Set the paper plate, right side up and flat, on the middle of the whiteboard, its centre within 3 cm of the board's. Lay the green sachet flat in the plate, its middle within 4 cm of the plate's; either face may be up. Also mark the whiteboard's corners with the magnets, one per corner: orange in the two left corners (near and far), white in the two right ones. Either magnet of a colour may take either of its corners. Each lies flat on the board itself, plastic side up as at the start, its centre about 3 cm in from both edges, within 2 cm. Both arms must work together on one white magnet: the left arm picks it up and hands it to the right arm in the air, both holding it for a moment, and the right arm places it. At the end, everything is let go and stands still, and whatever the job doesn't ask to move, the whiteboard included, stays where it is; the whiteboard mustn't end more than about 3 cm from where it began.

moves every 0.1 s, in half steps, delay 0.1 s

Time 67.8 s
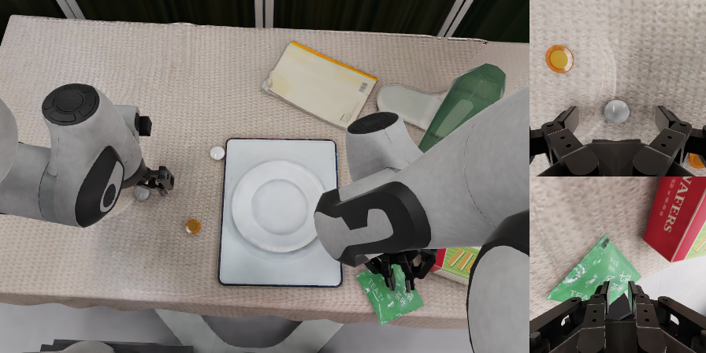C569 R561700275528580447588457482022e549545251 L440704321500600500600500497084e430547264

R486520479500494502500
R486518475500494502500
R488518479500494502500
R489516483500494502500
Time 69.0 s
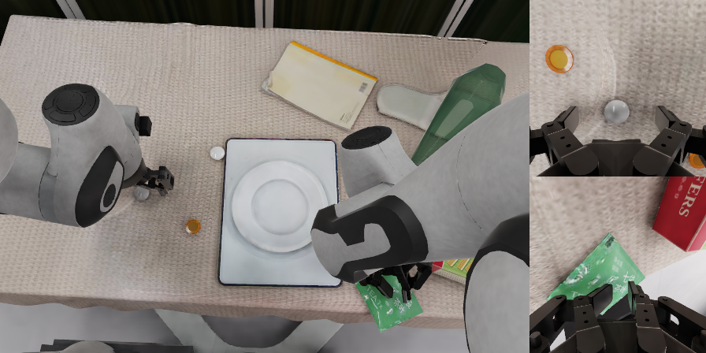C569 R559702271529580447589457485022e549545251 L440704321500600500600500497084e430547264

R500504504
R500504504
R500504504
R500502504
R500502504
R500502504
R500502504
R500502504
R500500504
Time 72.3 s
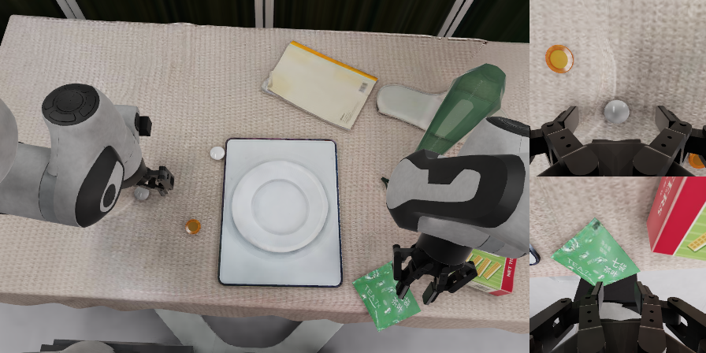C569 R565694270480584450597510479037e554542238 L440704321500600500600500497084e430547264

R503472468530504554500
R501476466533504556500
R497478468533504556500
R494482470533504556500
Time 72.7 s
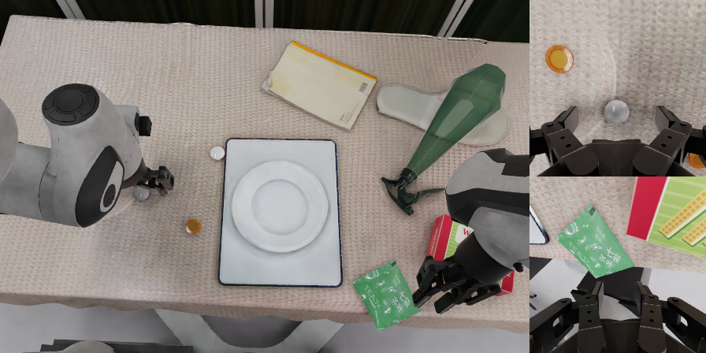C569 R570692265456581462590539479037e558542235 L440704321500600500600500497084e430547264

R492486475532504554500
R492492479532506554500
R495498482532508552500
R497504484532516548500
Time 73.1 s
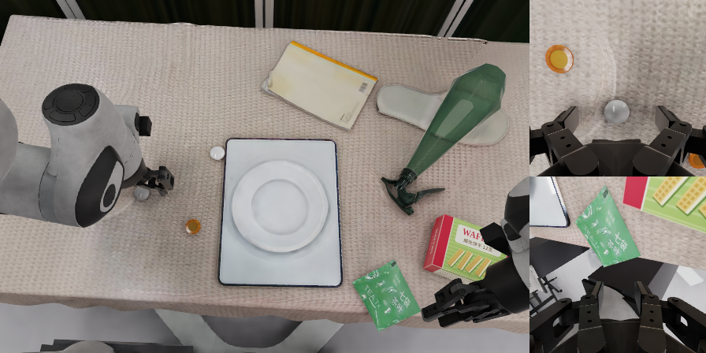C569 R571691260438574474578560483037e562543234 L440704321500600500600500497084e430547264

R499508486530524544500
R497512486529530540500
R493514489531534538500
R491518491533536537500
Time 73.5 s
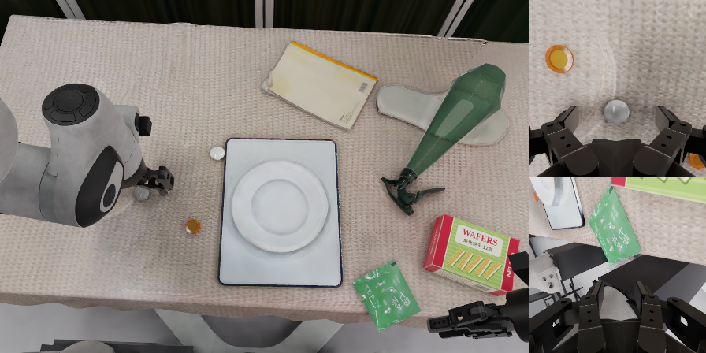C569 R572693256423563491563575482037e570546241 L440704321500600500600500497084e430547264

R491518491533536537500
R494522495533536535500
R494524498535536535500
R494530504528530528500
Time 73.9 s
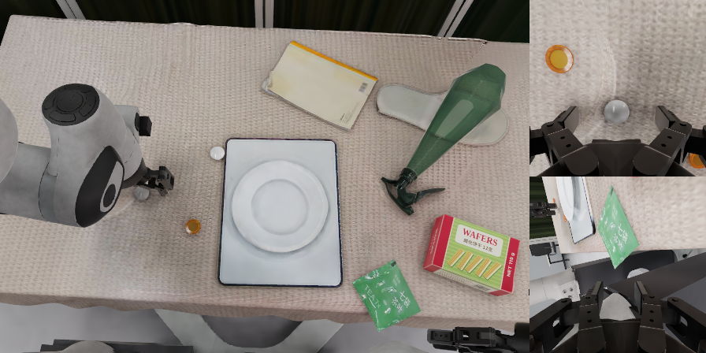C569 R571696252414549514546587482037e583553249 L440704321500600500600500497084e430547264

R495530510524522518500
R495526518519514513500
R494518531517510509500
R495512537517510507500
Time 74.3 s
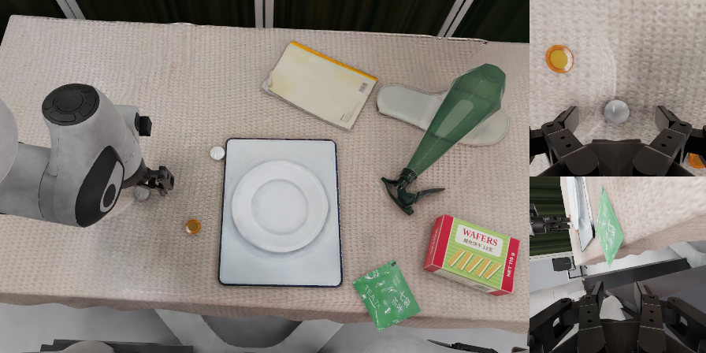C569 R571701249412540526536592482037e595562255 L440704321500600500600500497084e430547264

R495510537516510505500
R495504533516508503500
R494504531516508503500
R496506530516510503500e523514486
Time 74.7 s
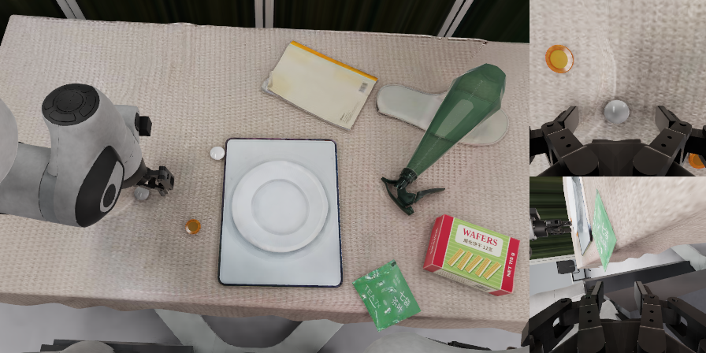C569 R570704250412538529534592482037e598566257 L440704321500600500600500497084e430547264

R496504530516510503500e523510482
R498502530514508503500
R500500526514506501500
R500498526512504499500
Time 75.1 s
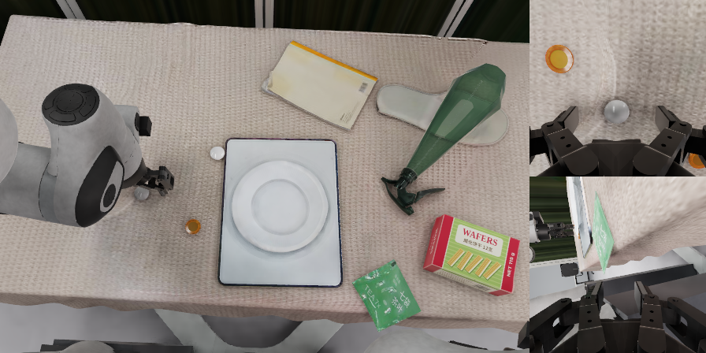C569 R570705250412535532531593482037e601568255 L440704321500600500600500497084e430547264

R498496526512504499500
R498494526512504499500
R498494524512504499500
R499494516508502499500
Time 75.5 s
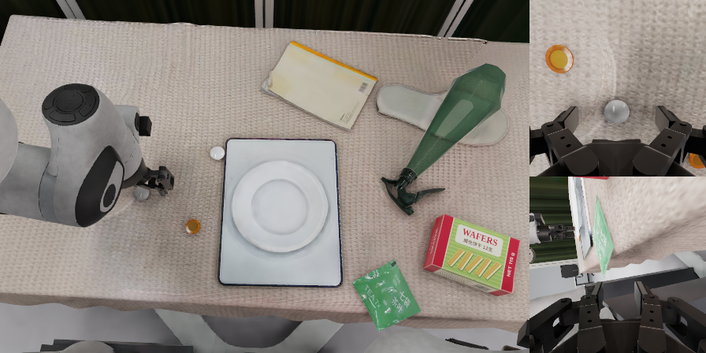C569 R570705252412535533532594485037e601568255 L440704321500600500600500497084e430547264

R501494508
R500496504
R502496502
hold
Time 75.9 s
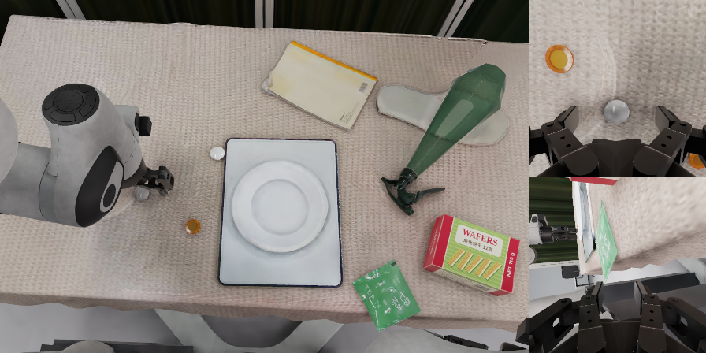C569 R569705253412534534531594487037e602568255 L440704321500600500600500497084e430547264

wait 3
R488498505
R477498508
R465498513
R455498512
R447500510
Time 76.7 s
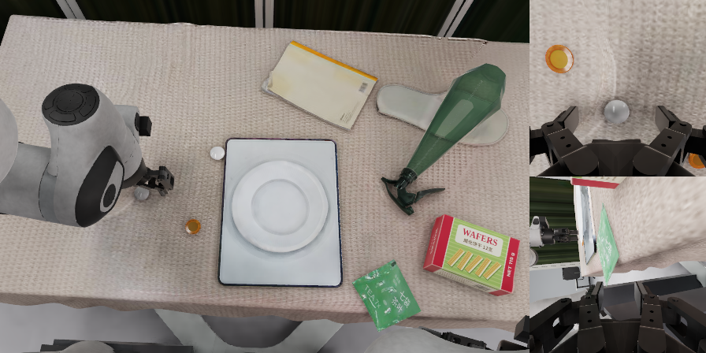C569 R568705255413533536531594487037e601568255 L440704321500600500600500497084e430547264

R446500508e485482493
R446502506e485480491
R446502506498498494500
R450500506498500494500
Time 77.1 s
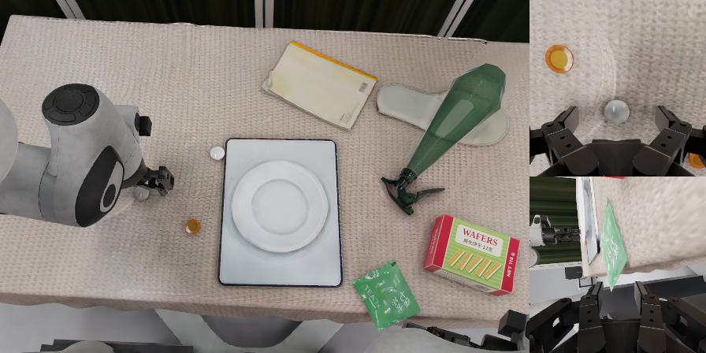C569 R562705257412532535529595488037e601568256 L440704321500600500600500497084e430547264

R452500506498500494500
R452500506
R450500504
R450500504498498494500
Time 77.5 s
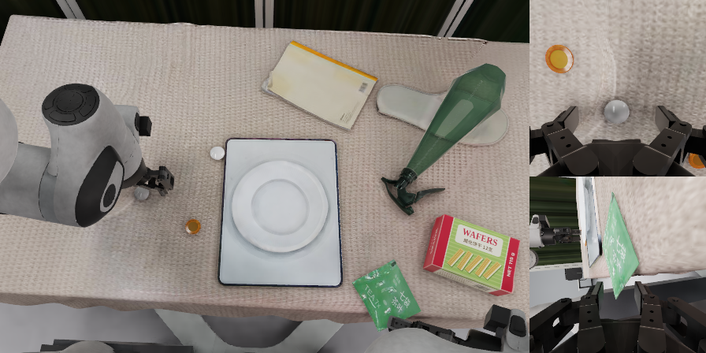C569 R556705259412532536529595488037e600567256 L440704321500600500600500497084e430547264

R450500502498498494500e485484493
R462500499498498494500e489484489
R474500496498498494500
R485500493498500494500
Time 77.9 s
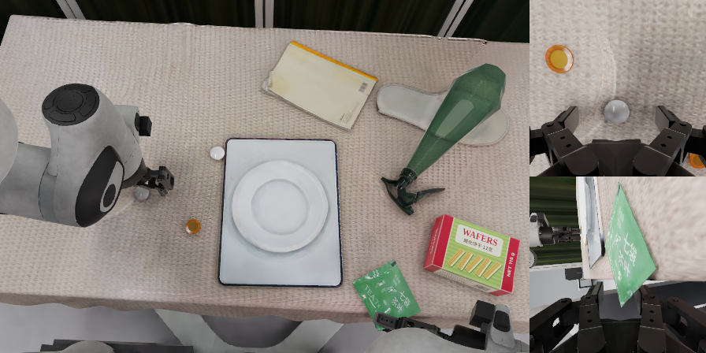C569 R551705261412532535529595488037e599567257 L440704321500600500600500497084e430547264

R491500493498500494500
R491498493498500494493
R492496495498500496493
R492496497498500496487
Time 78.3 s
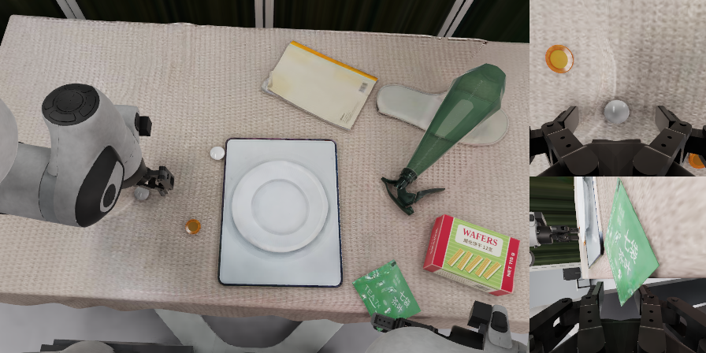C569 R550706260413533535531594487033e599566256 L440704321500600500600500497084e430547264

R496496498500500498493
R498496500500500500488e501494486
R500498500500500500494e505496486
R502498500500500502488
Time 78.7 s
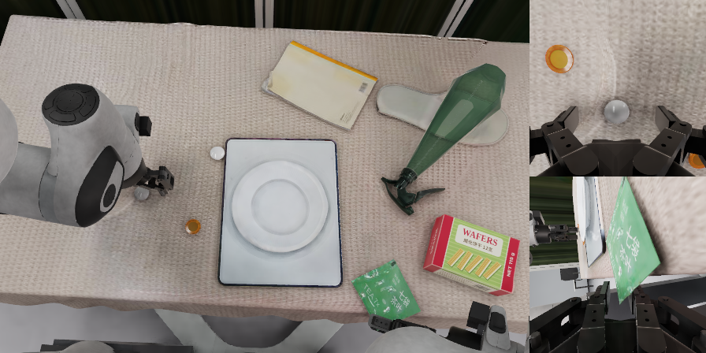C569 R549705260413535536532594487020e598564254 L440704321500600500600500497084e430547264

R502494498498500502493
R502492496498498502487
R500488496498496502492
R502484496498496502491
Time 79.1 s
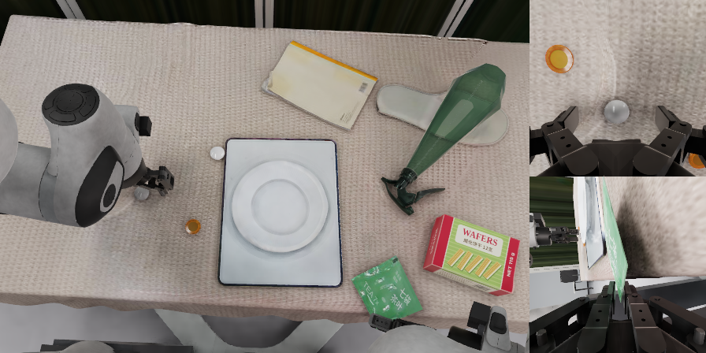C569 R549704261414534537532594488008e598564253 L440704321500600500600500497084e430547264

R504486494496496500493
R505482494494496500494
R507478493494498502494
R510460501494490500495
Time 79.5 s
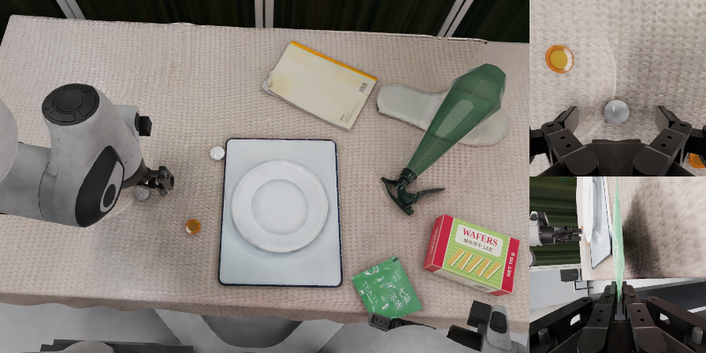C569 R548702261414534537533594489005e595561251 L440704321500600500600500497084e430547264

R509442509494484498496
R504420526494476498496
R497404538494470496496
R484410555496470494496
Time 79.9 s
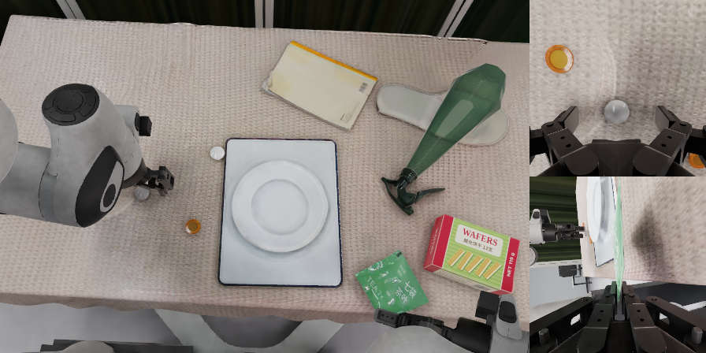C569 R550694264412536530534593489004e585553247 L440704321500600500600500497084e430547264

R475422564495470492496
R465440569496472494496
R462454575496476496496
R458464580496480496496
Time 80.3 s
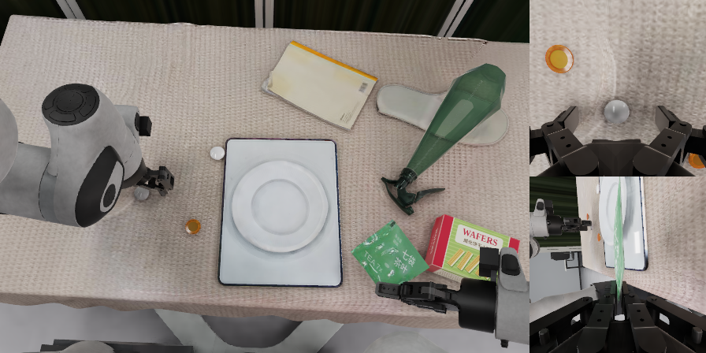C569 R548685273411541520540591493004e571546242 L440704321500600500600500497084e430547264

R456470582496480498496
R450476580496480498496
R444482581496480496496
R434490574496480496496
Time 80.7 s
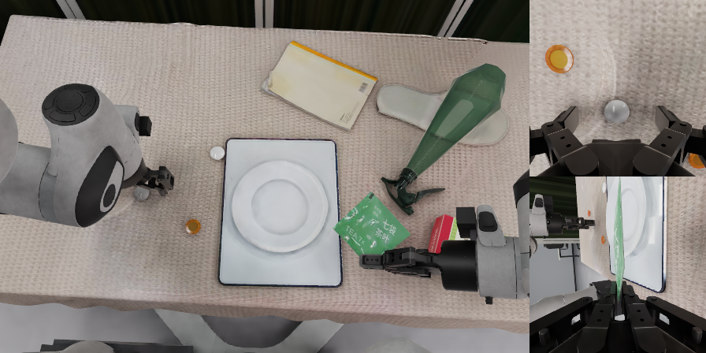C569 R540681285411544511544590497004e562544242 L440704321500600500600500497084e430547264

R425496564496480494496
R418504553496480494496
R413508543496480494496
R411512537496482494496
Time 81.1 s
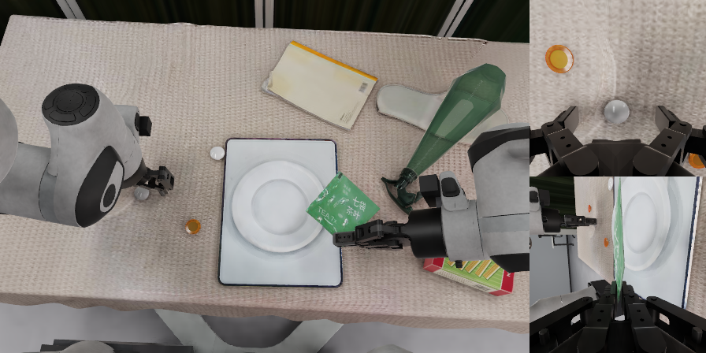C569 R530681292412547503547588501004e558544244 L440704321500600500600500497084e430547264

R410514533496482496496
R434512525496488498496
R440514525496488500496
R446514524494490500496
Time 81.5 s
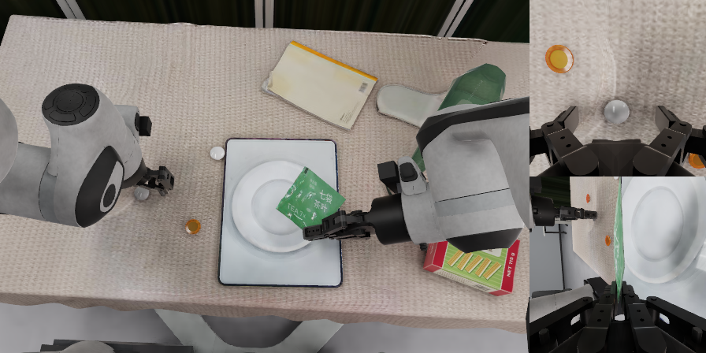C569 R519683295414551496551586505004e554544246 L440704321500600500600500497084e430547264

R454514524494492502496
R454518524494492502496
R456522524494494502496
R460522523494494502496
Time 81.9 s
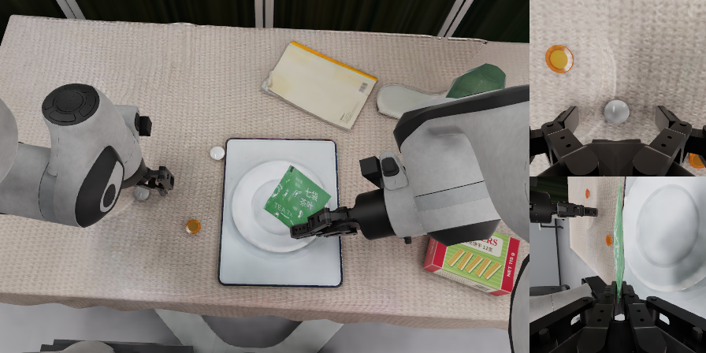C569 R514684296415553493552585507004e553544247 L440704321500600500600500497084e430547264

R464524521494494502496
R468524521494496504496
R470524521494496504496
R473522518494496504496
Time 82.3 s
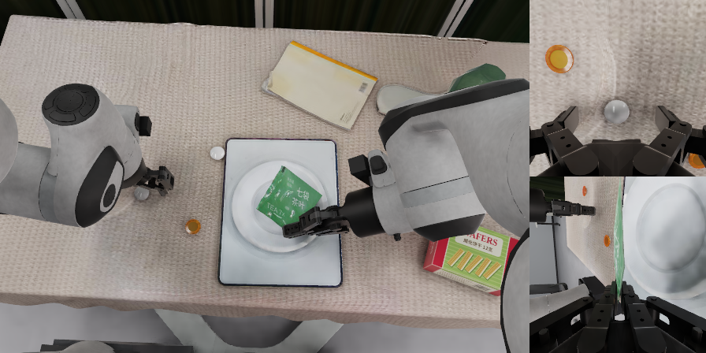C569 R511686296416554492553584507004e553545250 L440704321500600500600500497084e430547264

R475522518495496506496
R477524518496498506496
R479522518496498506496
R479520516496498506496
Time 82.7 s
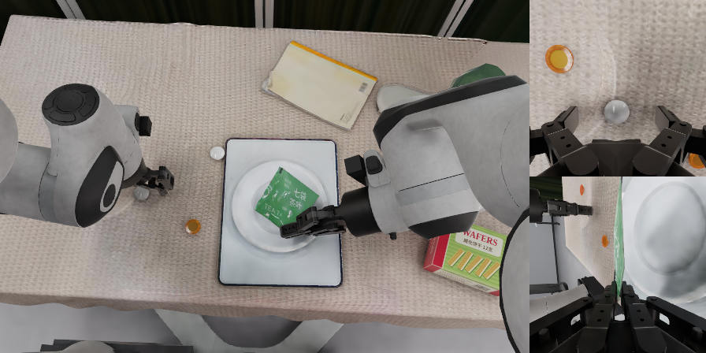C569 R510688297416554491553584506004e553546252 L440704321500600500600500497084e430547264

R479516516498496506496
R481512516498496506496
R481510516500496506496
R481510516500496506496
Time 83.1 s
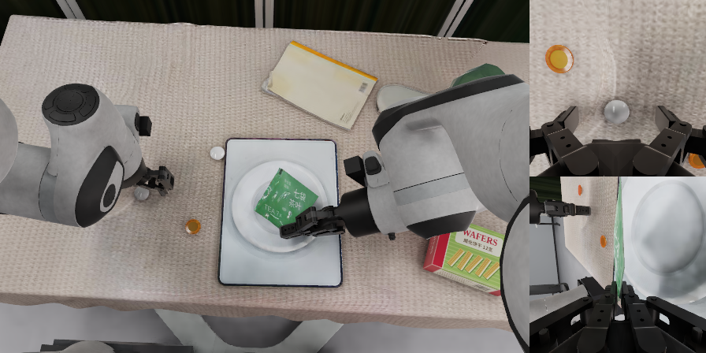C569 R510689297416553491553584506004e554547255 L440704321500600500600500497084e430547264

R483510511500496506496
R489510507
R494508502
hold
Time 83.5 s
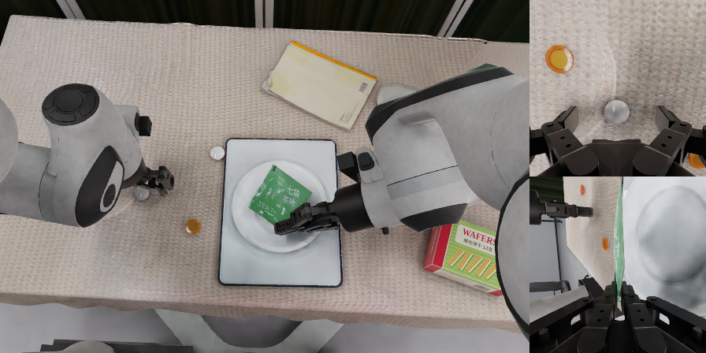C569 R507690299415552489551585507004e555548257 L440704321500600500600500497084e430547264

hold
R506496500
R506494500
R504492500
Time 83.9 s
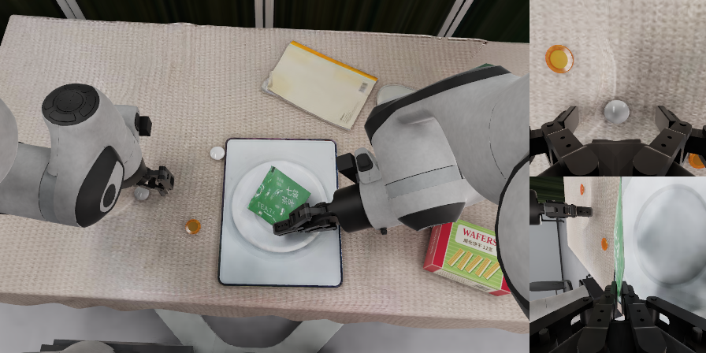C569 R507691299415551489551586506004e556549259 L440704321500600500600500497084e430547264

R502492498
R500492498
R500492498
R500492498
R500494496
R500494496
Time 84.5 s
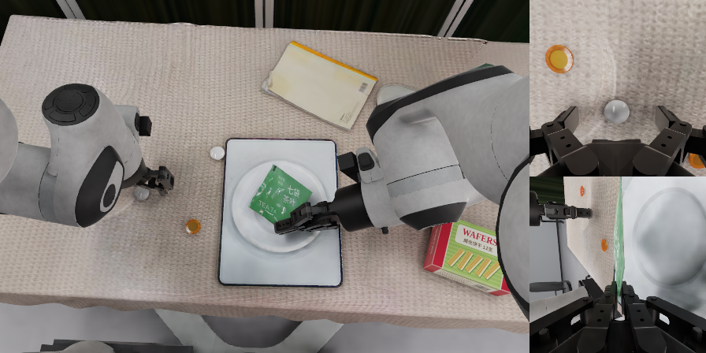C569 R508690300415551490551586507004e556549259 L440704321500600500600500497084e430547264

R500496494
R499498492
R499500492
R500500494
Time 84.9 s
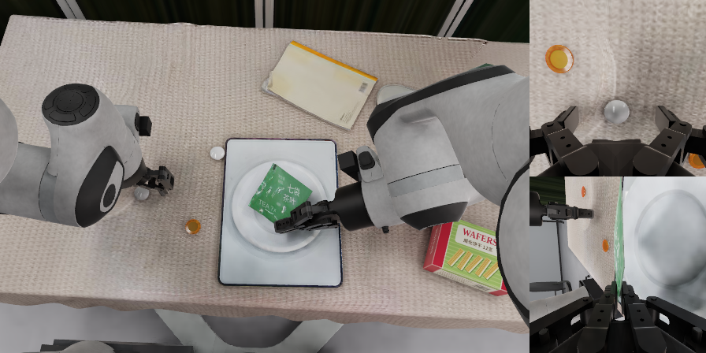C569 R508690299415551490551586507004e555548258 L440704321500600500600500497084e430547264

hold
hold
hold
hold
R500510502498502496496 L500498500500500500485
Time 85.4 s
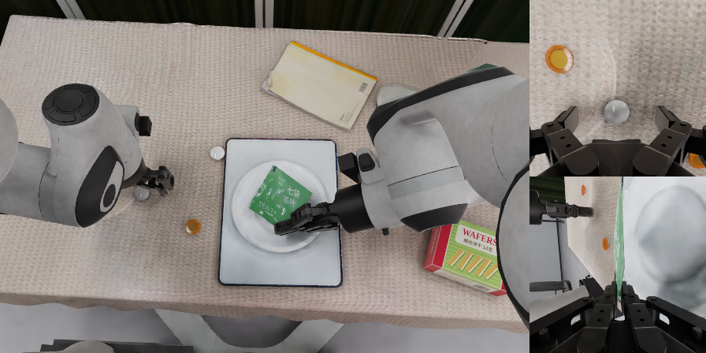C569 R508690299415551489551586507004e555548258 L440704321500600500600500497084e430547264

R502520502 L500498500500500500485
R502528504500502494496 L500498500500500500472
R504538504499502492496 L500498500500500500486
R502536504499500492514 L500498500500500500476
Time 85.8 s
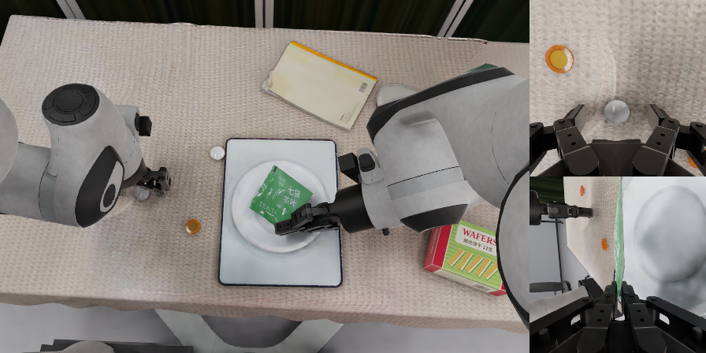C569 R508690299415552490552585507004e555548258 L440704321500600500600500497063e430547264

R500534502500500494506 L500498500500500500488
R504530504497496486510 L500498500500500500480
R510530505496494474500 L500498500500500500491
R515526507493490462506 L500498500500500500484
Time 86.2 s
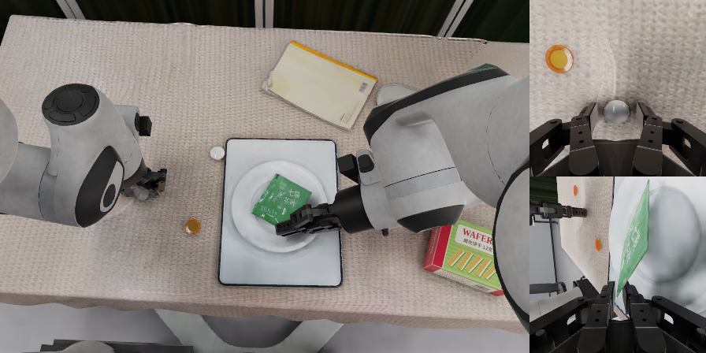C569 R509693299418556490555583507013e554548258 L440704321500600500600500497040e430547264

R517516507492486452500 L500498500500500500493
R517504511492484448505 L500498500500500500484
R517498515493484444500 L500498500500500500491
R513496515495486444506 L500498498500500500471
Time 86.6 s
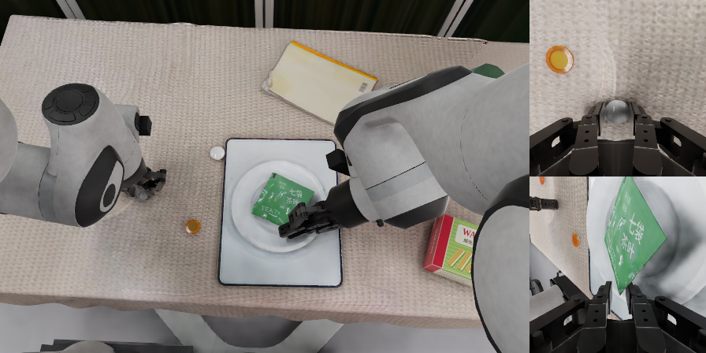C569 R511695299431571483571570506018e550547255 L440704321500600501600500497028e430547264

R511498511497486444500 L500500498498500500473
R515494507489502463500 L502476496498500494473
R520488504482518479500 L504452496497500488473
R530484504477532492500 L524428494498500480490
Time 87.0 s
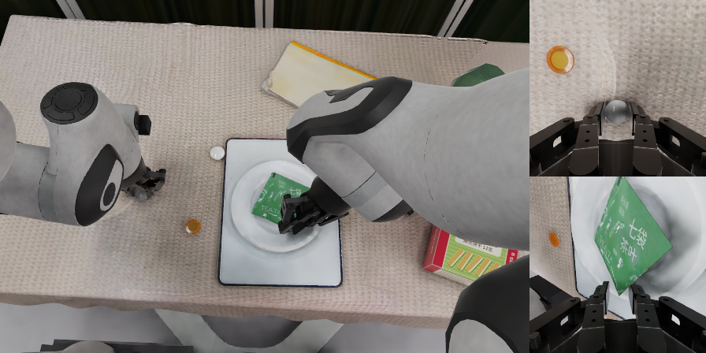C569 R512694300450584477585552505024e546544248 L440703321501600500600499496026e430546262

R536480503474536498500 L544414492500500476490
R532484501480528500500 L541428491503500482490
R529480506478528500500 L559444485503500482490
R523474506476532500500 L572460478501498482490
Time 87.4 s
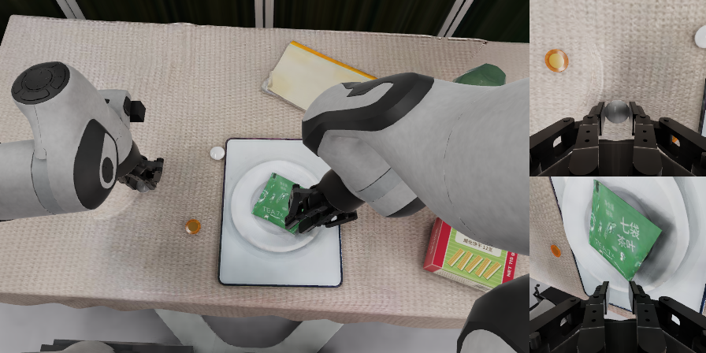C569 R515690301446581477584551482024e546544245 L445692321511599500599489496026e428543250

R519470509472538500500 L590472473498498480490
R517468513472540500500 L600476472498500480490
R513468517472542502531 L604476474498500478490
R508468521470542502531 L604474474498500478490
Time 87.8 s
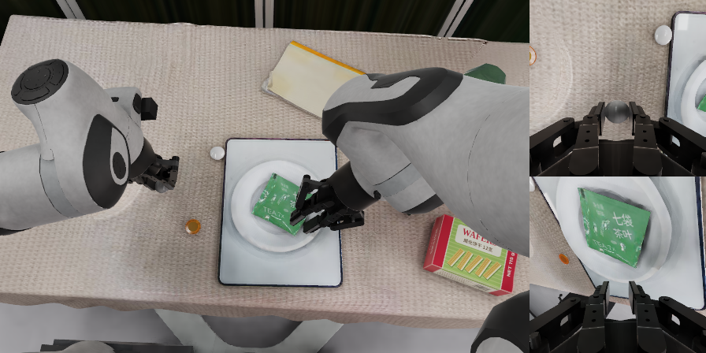C569 R517687300442578477579548461025e547543243 L456688318520598500598480496026e428542244

R498468526470544504530 L603470478498500478490
R491470533472544504516 L605468481498500478490
R485470535472546504500 L605468485498498476490
R481472538472546504500 L607468489498498476490
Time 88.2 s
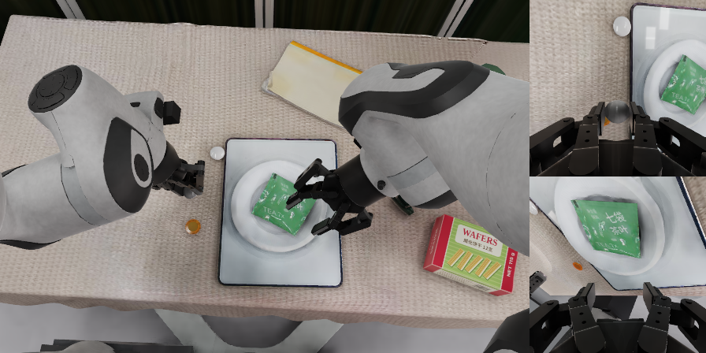C569 R516682302436574479567541438055e547543241 L469684315530595499595470496026e428541240

R481472538472546504500 L600472496498500478490
R481472538472546504500 L594476498498500480490
R481472536470546506500 L583482503499498482490
R479474536470546506500 L573488506499498484490
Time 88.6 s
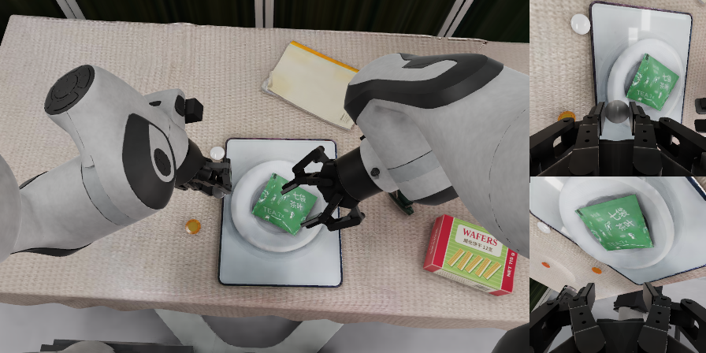C569 R512678306430570486547530417055e547542239 L483679314540592499591460496026e429541239

R479474536472546504500 L563494507497498488490
R479474536472544504500 L555498508497500490490
R477476534472542504500 L549502508495500492490
R476478530474540502500 L545508508495500492490
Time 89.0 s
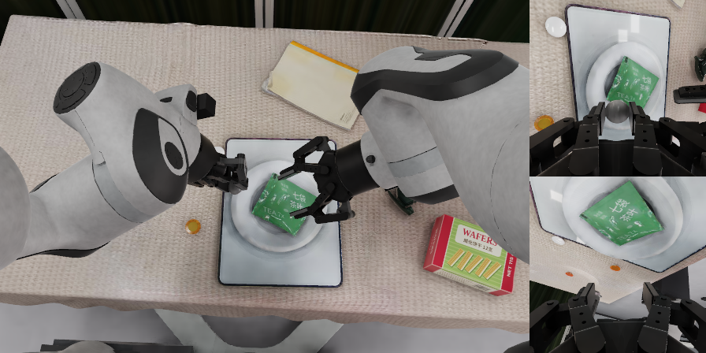C569 R510675310426567492528520406055e546542238 L488677314544590500590456496026e429541239

R480484524480530502500 L539512507496498494490
R484486519482526501500 L531516506
R485490517484524501500 L526518504
R485492515484524499500 L524520504
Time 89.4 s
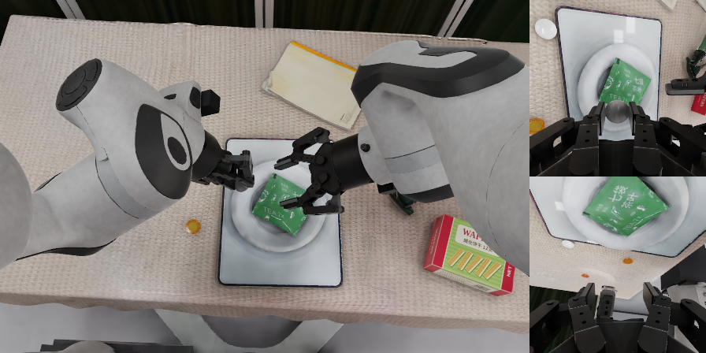C569 R507672313424564497512510401055e545542236 L491676315546589500588454496026e429541239

R485492515484524499500 L524520504
R487492513484524499500 L524520504
R491498511490518497500 L520520502
R496502506494512496500 L512518503
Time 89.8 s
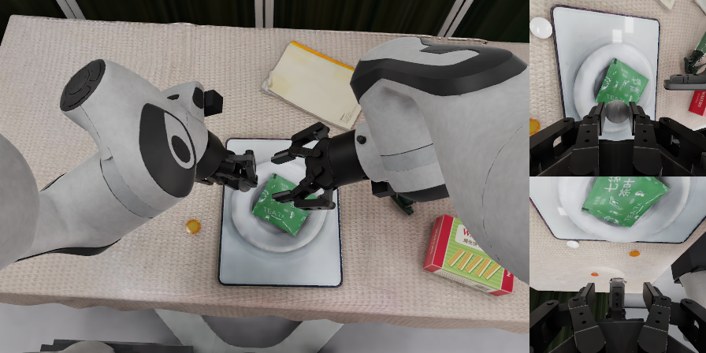C569 R505669315422563501500502400055e545542235 L493676315547588499588453496026e430542240

R500506504498506496500 L504512504
R502508502498504494500 L498506504
R502510502498504494500 L496498502
R502510504500504494500 L496494500
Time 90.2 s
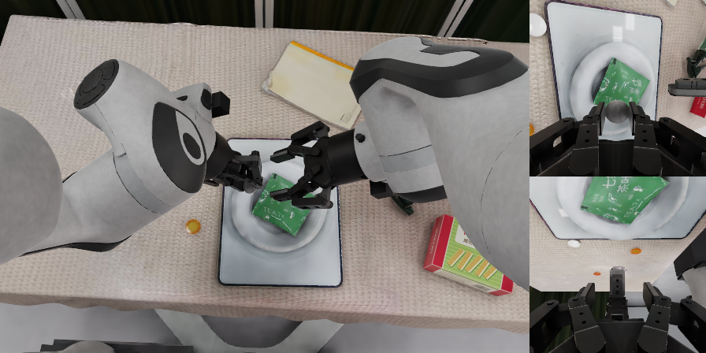C569 R505669315422563502498500400055e544542234 L494679315547588497588453497026e432542244

R500508502 L496494498
R500504502 L498494498
L498494496
L498494496
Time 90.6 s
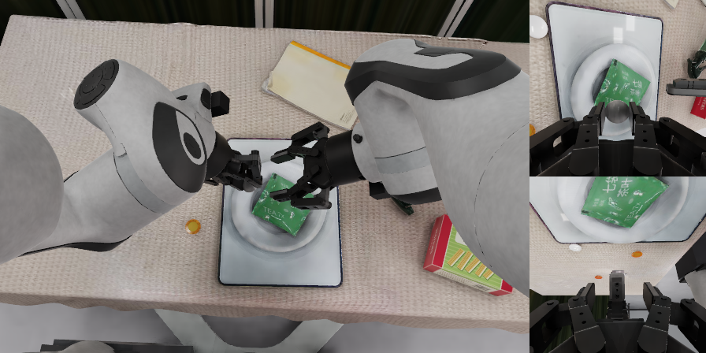C569 R505670315424564503497500400055e544542234 L494679316547588498588453497026e432542244

L498494496
L498494496
L498494496
L498494496
L498494496
L498496494
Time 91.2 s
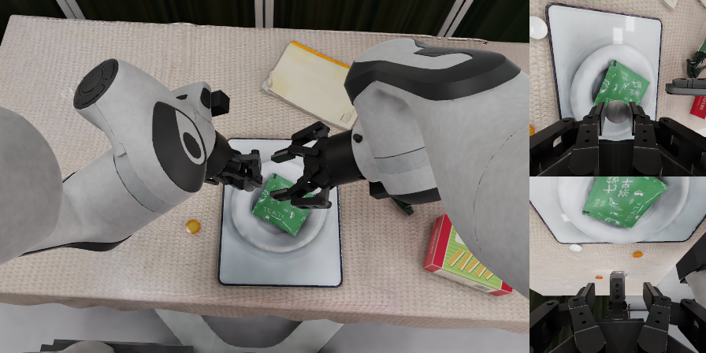C569 R505670315424565503496500400055e544542234 L494678316547588498588453497026e432542244

L496498494
L496500494
L498502494
hold
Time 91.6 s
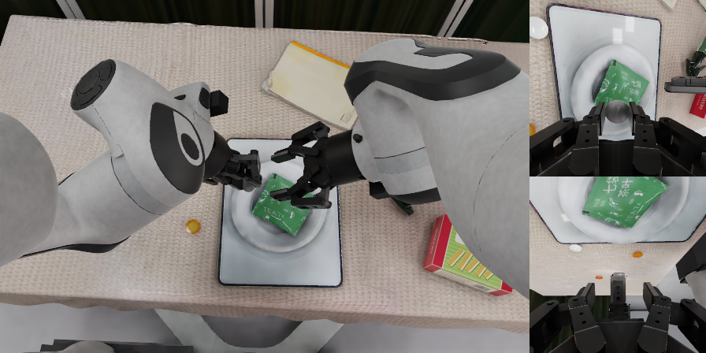C569 R505670315424565503496500400055e544542234 L494678316547588499588453497026e432542243

hold
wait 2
R486512499
R472522500
R458534499
